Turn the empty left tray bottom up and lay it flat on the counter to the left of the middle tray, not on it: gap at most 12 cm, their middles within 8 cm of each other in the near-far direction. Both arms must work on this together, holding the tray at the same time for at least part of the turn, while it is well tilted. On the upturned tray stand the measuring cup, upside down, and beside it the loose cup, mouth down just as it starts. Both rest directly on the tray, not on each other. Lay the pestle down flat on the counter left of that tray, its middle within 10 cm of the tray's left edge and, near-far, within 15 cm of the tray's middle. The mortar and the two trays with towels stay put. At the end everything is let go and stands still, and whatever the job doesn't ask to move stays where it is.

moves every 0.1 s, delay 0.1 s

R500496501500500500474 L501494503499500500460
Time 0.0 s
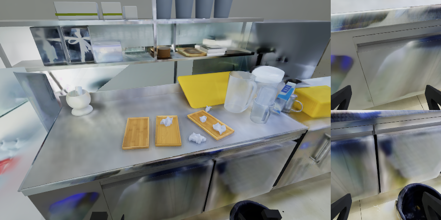C532 R575658330503535593600499497089e566650171 L447659329498536593600502501089e454648171 E500531

R501492503501500500473 L501488505497500500460
R501482506502500500484 L503472512494501499464
R501474508503500500500 L506455520493502499484
R501462512505499500500 L508449526491502498500
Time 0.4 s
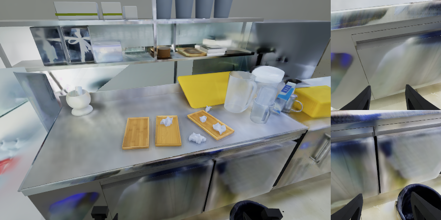C532 R575655330503535594600499497061e566650172 L448655331499544590600501501040e453650175 E500531

R500456514506499500500e510507518 L508452529490501497500
R498456515506498500500 L509465530487500494500e367492578
R495458515506496500500 L510474530482501494500e346479590
R496471511504497500500 L506483525481501496500e354472587
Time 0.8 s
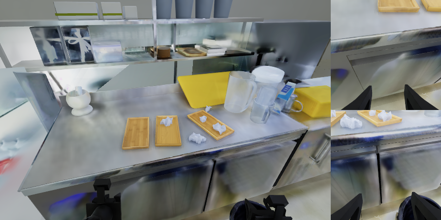C532 R575640335501528596600500499061e568652178 L451641339501549587600495501039e444655192 E500531

R493474511503496500500 L509485529476502495500e365467602
R490477511502495500500 L508485531474502495500e384467608
R490476511503494500500 L506489530472502496500e406459598
R493481509503496500500 L502491524475502498500e427454581
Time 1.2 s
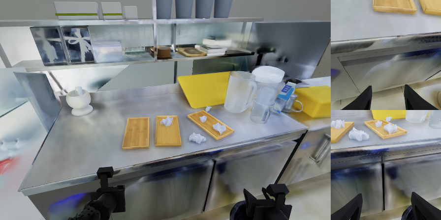C532 R572631338495525597600500505061e571653183 L455638345506557582599487502039e424652206 E500531

R493484507502497500500 L500491523476502499500e448450567
R493487506500496500500 L498492521480501500500e466452552
R492486505500496500500 L497493520485500500500e483457537
R496486504501497500500 L497489515492499499500
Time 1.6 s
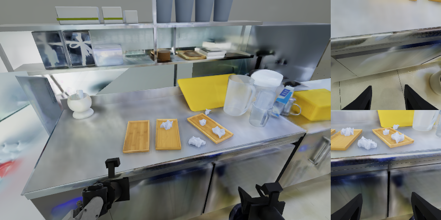C531 R572633338491522597600500510061e575653182 L459645349510574567599485502039e413647221 E500531

R495488504 L500488509495499499500
R497491503500498500500 L504493503495500499500
R496490503 L504494504496500498500e496474506
R496490504500498500500 L503492506496500498500
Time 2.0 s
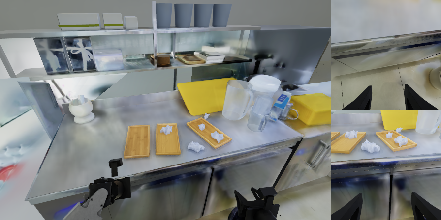C532 R571639339487521597599500514061e579653181 L460653351510578561599484505039e415647225 E500531

R496492504500498500500 L501492507496500498500
R498493503 L500493504
R499495502 L501494501e497488502
R499496501 L501496499e495493501
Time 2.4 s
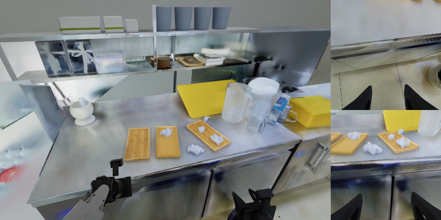C532 R568642339485521597599500515061e577653179 L458656352511580558598482506039e413646226 E500531

R499497501 L501498499
R499497501 L500498500
R499497502 L500497500
R500498501 L501498499
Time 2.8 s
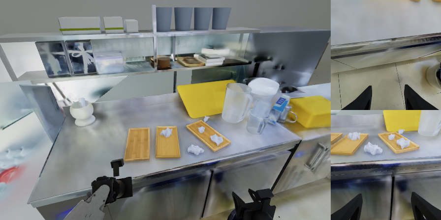C531 R571644344485521597599500515061e580654185 L462658357511581558598482506039e416648231 E500531

R500498501 Le496496501
R500498500 Le496495501
Le496495501
Le495495501
L500498500e495495501
R500498500 L500498500e495495501
R500498500 L499498500
R500498500 L500498500
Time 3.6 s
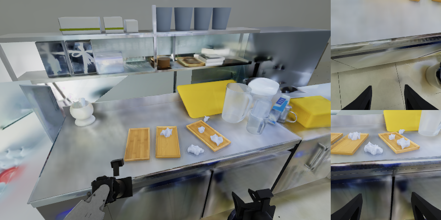C531 R571644344485521597599500515061e580654185 L462657357512581558598482506039e416648231 E500531

hold
R500498500 Le495495501
Le495495501
Le495495501
Le495495501
R500498501 Le495495501
R500498500 Le495495501
R500498500 Le495495501
R500498500 L500498500e495495501
R500498500 Le495495501
L499498500 B505501501
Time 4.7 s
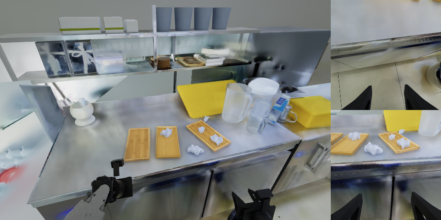C531 R571644344485521597599500515061e580654185 L462657357512581558598482506039e416648231 E500531

B510502501
B514503500
B518504500
B519505500
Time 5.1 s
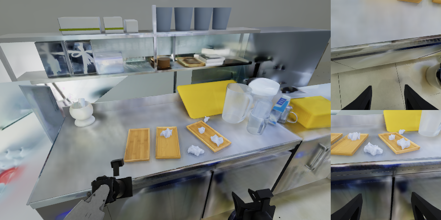C532 R571643340485521597599500515061e579654181 L461657354512581558598482505039e415648228 E500531

B520505500
R500498500 L500498500 B520505500
B520504500
L500498500 B520504500
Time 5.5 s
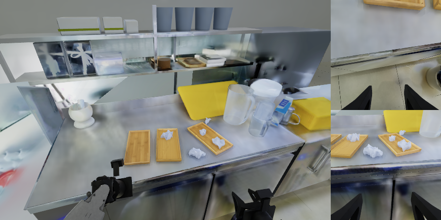C532 R570645339485521597599500516061e580655179 L461659352511581558598482506039e415649225 E500531

B520504500
L500498500 B520505500
L500498500 B520505500
L500498500 B519505500
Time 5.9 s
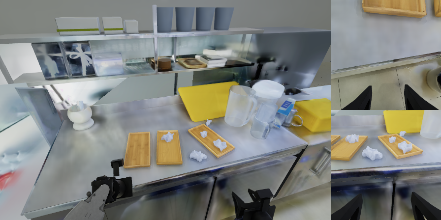C531 R569641340485521597599500516061e579651181 L460655354511581558598482506039e414645227 E500531

R500498500 L500498500 B519505500
L500498500 B519505500
L500498500 B520505500
L500498500 B520505500
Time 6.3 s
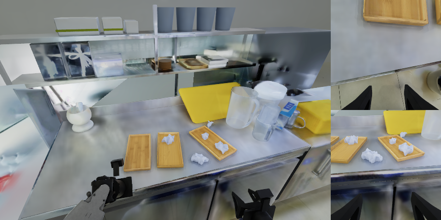C531 R570645341484521597599500516061e580655181 L461659353511581558598482506039e416649227 E500531

B520504500
B520504500
L500498500 B520504500
L500498500 B520505500
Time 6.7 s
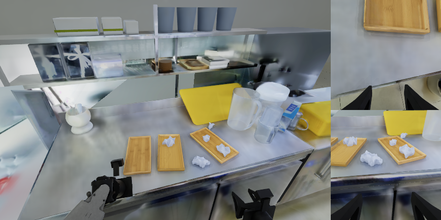C532 R569643339485521597599500515061e579654180 L460657353511581558598482506039e415648226 E500531

L500498500 B520505500
R500498500 B519505500
L500498500 B519505500
L500498500 B519505500
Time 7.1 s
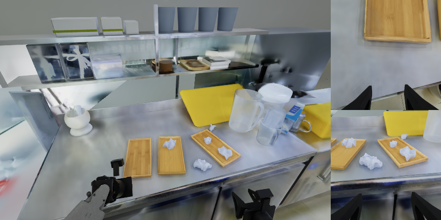C531 R569643341485521597599500516061e579654182 L460657354511581558598482506039e414648228 E500531

L500498500 B520505500
B520505500
B520504500
L500498500 B520504500
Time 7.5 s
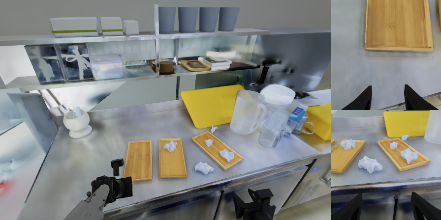C532 R567645338486521597599500514061e574656179 L458659353512581558598482504039e411649228 E500531

B520504500
B520505500
B519505500
B519505500
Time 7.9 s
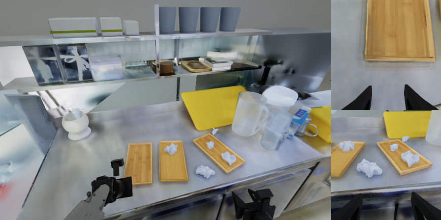C532 R571647340485521597599500515061e580657180 L462660353512581558598482506039e416651227 E500531

B519505500
B520505500
L500498500 B520505500
B520505500
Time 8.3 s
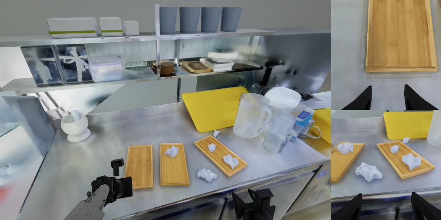C530 R571644346482521596598500518061e585654187 L462657356510581558598482508039e420648229 E500531

L500498500 B520504500
B520504500
R500498500 B520504500
B520505500
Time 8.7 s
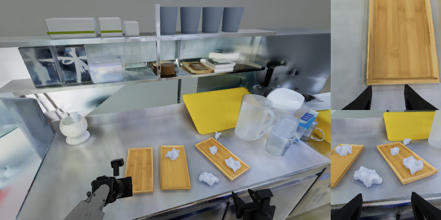C532 R565648339485521597599500515061e574659180 L456662353512581558598482505039e410652227 E500531

B519505500
L500498501 B519505500
L500498500 B519505500
B520505500
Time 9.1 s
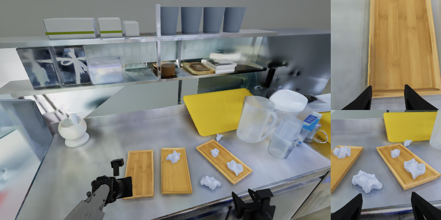C532 R571646344485521597599500516061e580657185 L461660357511581558598482506039e416650231 E500531

B520505500
L500498501 B520505500
L500498501 B520504500
B520504500
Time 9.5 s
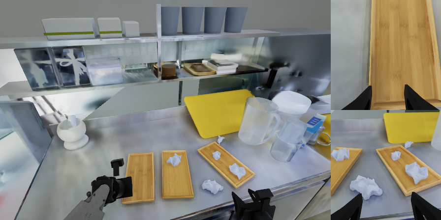C531 R568641339485521597599500515061e577652180 L459655353512581558598482505039e413646227 E500531

B520504500
B520505500
B519505500
B519505500
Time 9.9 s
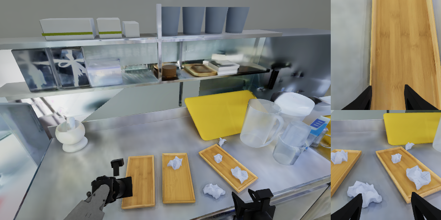C531 R573642342484521597599500516061e583652183 L464656355511581558598482506039e418646229 E500531

B519505500
B520505500
L500498500 B520505500
L500498500 B520505500
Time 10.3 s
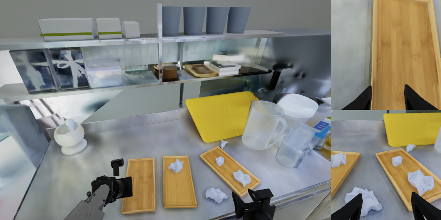C531 R569642340485521597599500516061e579653181 L460656353511581558598482506039e414647227 E500531

B520504500
B520504500
B520504500
B520505500
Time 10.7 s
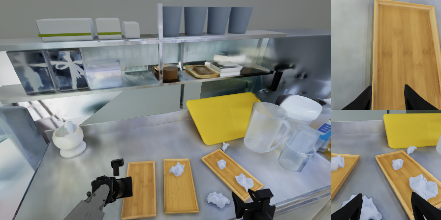C531 R570644340485521597599500516061e579655181 L461658354511581558598482506039e415649227 E500531

B519505500
B519505500
B519505500
B515504500
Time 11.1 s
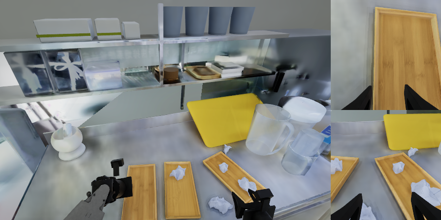C532 R569646340484521597599500516061e579656181 L459660353511581558598482506039e415650226 E500531

B510503500
L500498500 B505502500
hold
hold
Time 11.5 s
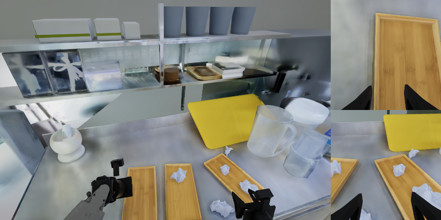C531 R565646339485521597599500515061e575656180 L456659353512581558598482506039e410650227 E500532

hold
E480580
E480580
E488538
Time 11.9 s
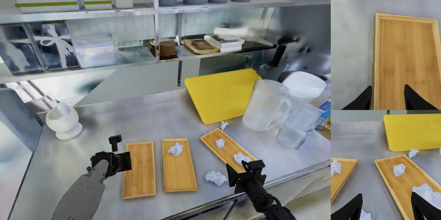C540 R566643339483521596598500518061e579654180 L457657349510581558598482508039e414648222 E498540

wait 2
L499501500499500500500
L499504500498500500500
L498506501497500500500e489492503
L498506501496500499500e485481505
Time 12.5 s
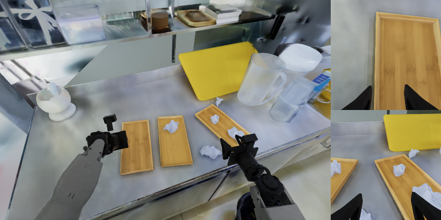C547 R562639336479521595598500522061e582649178 L453653342508581558598482512039e415643213 E496547

L497503502497499500500
R500497500 L493499503498499501500
R500497500 L494500503498499500500e456467514
L497503502497499500500e440456520
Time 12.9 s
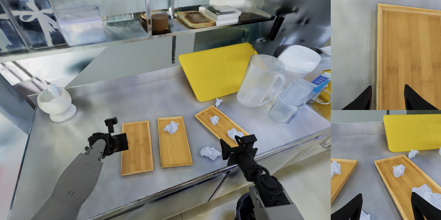C547 R562643340479521596598500522061e582652181 L452661346508583554597482513039e409642219 E496547

L494504502496500500500e438452522
L483502505497498502500e449458520
L482500507498498502500e462466517
L486499506
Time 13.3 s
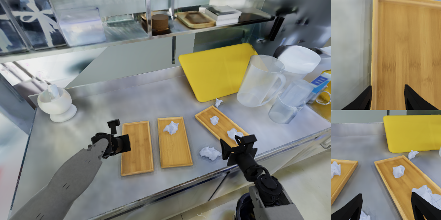C547 R562643340479520596598500522061e582652181 L453665345510586550597481514039e396633224 E496547

L492501504499499501500
L500503502e485484510
L502506501e482480512
L496501504
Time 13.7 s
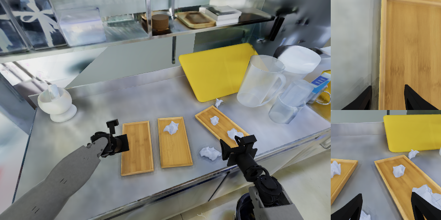C547 R562643340479520596598500522061e582652181 L453668345510587548597481514039e391627227 E496547

L487494511
L495500506e490488508
L500505502e489486508
L499503502
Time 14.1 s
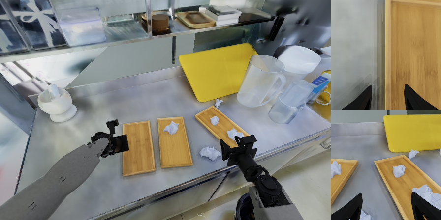C547 R562643340479520596598500522061e582652181 L452669346509587549597482514039e387623229 E496547

L493499506
L497503504
L499503502e493491506
L499505501e492489506
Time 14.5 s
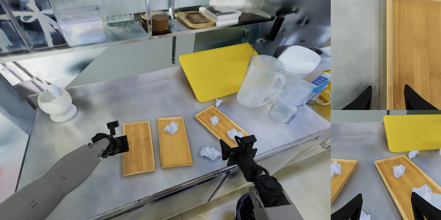C547 R562643340479520596598500522061e582652181 L450670347508587549597482515039e385621231 E496547

L500500500
L500500500
L503501498
L503501499
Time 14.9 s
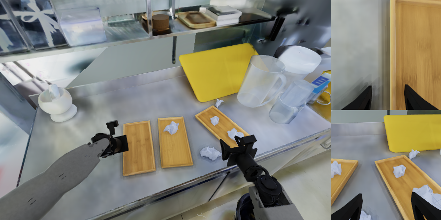C547 R562643340479520596598500522061e582652181 L449671348508586550597483515039e384618232 E496547

L503500499
L503500499
L503500499500501499461
L503500499500501500461
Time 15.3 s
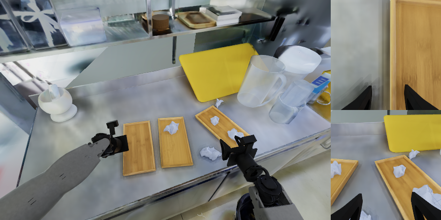C547 R562643340479520596598500522061e582652181 L450671348507586550597483515033e384618232 E496547

L502499499500501500475
L498499499500500501493
L498500499499500500493
L499499500500500500493
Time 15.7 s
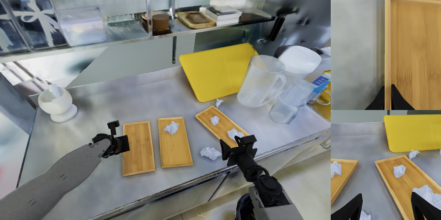C547 R562643340479520596598500522061e582652181 L451671348509586550597482514008e384619232 E496547

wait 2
R497496501499498500500
R494494501498496499500
R486487503496491498500 L500494500501501500493
R480480505495487497500 L499489500503501501493
R476470508494484497500 L498476500509502501493e486483495
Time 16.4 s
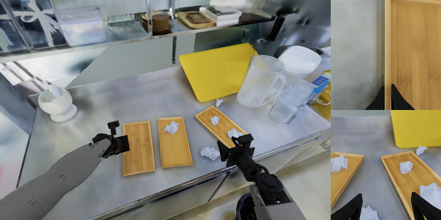C547 R558644340471527592595500530061e586652184 L451671348509586551597482514008e383618232 E496547

R476468509494483496500 L497465501514503501493e481478490
R474468509494483496500 L495459502518503501493
R474468509493483496500 L494458505520503502493
R474468509493483496500 L497462502521503501493
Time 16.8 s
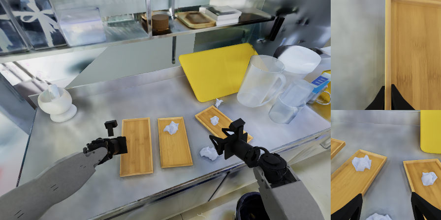C547 R547635342451538579586502552061e597652200 L450662347509576564598483506008e378613228 E496547

R475467510494483496500 L498466500520503501493
R476468511494483496500e536481566 L498471499520503501493
R476471510493483496500e567458576 L498471500520504500493
R476471509492481495500e583437584 L498470501520504500493
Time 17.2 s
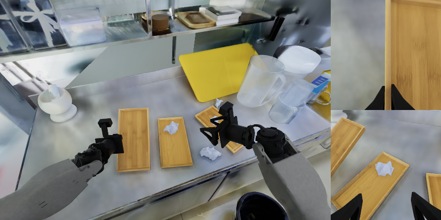C547 R536625344436546561571506570061e608648221 L449650348512556582599484497008e373607222 E496547

R475469510491480493500e585421594 L497471500520504500493
R472466511489477492500e579407604 L499471500520503500493e496495485
R470460513487474492500e570396612 L500472499520503499493e498497486
R467457514485471491500e560385619 L500475499520504499493
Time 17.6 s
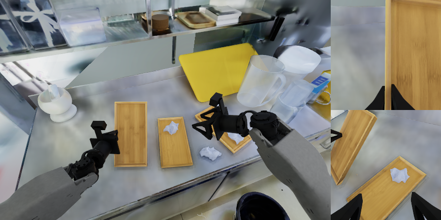C547 R527620344427550547559509580061e623638238 L447641348515532594599488488008e370604216 E496547

R465454515483469490500e550374624 L500477499520504499493
R462450516481466489500e539364629 L497477501521503499493
R460445517480463488500e528353634 L496478502521503498493
R457440519478460487500e516344638 L498480501519504498493
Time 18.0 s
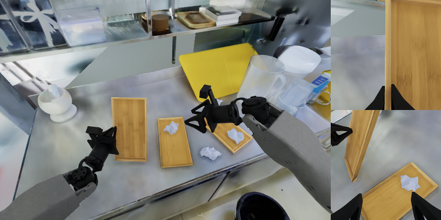C547 R519615345423553534547512587061e629628253 L448634348521505598597491479008e370605213 E496547

R466444519480465487500e516349625 L499487501511502499493
R463439521478462486500e503342628 L499486501511502499493
R471442522480466487500e504346616 L501485501509501498493
R465439525481468487500e493348615 L501486501507501498493e505506497
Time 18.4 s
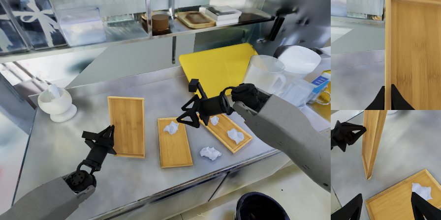C547 R511612345420556519534516593061e630618266 L447631348524490596597495475008e370606212 E496547

R472443525483472487500e495353604 L500490501503500499493
R465440528483473488500e483354603 L500490500505501499493
R472444528485477488500e486359592 L501491500504501499493
R471444529487479489500e481363587 L501489501504501499493
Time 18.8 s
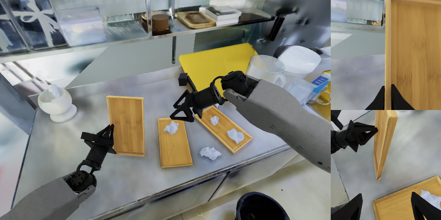C547 R505609345420559505522522595061e629608278 L446630348525486596597495474008e371608211 E496547

R467445531488482490500e476369582 L501490501503500499493
R464447531490485490500e471375576 L501490501503500499493
R462449531492487491500e469382570 L501490501
R463451531493489492500e468388563 L500490501
